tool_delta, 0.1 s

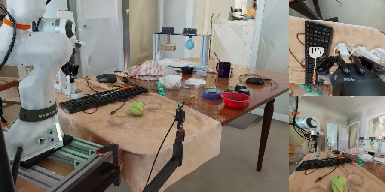R -388 387 1330, 0 100 0, -76 0 65, 31. Camera 492, 0 34 94, 100 0 0

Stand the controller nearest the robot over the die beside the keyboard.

R501499499500500500476
